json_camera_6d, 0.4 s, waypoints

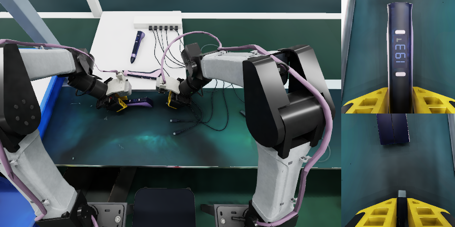R 1 -43 638, -55 40 73, 3 -87 50, 10. L -174 -40 625, 59 36 72, 6 87 -49, 23. Camera 563, 0 -45 -89
{"right": {"position": [0.001, -0.043, 0.638], "rotation": [-0.836, -0.292, -0.464, 0.028, -0.868, 0.496], "gripper": 0.010}, "left": {"position": [-0.174, -0.040, 0.625], "rotation": [0.802, -0.337, -0.494, 0.064, 0.870, -0.489], "gripper": 0.023}}

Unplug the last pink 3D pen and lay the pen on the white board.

{"right": {"position": [0.005, -0.043, 0.630], "rotation": [-0.803, -0.276, -0.528, -0.013, -0.878, 0.478], "gripper": 0.000}, "left": {"position": [-0.178, -0.049, 0.612], "rotation": [0.789, -0.315, -0.527, 0.038, 0.882, -0.470], "gripper": 0.000}}
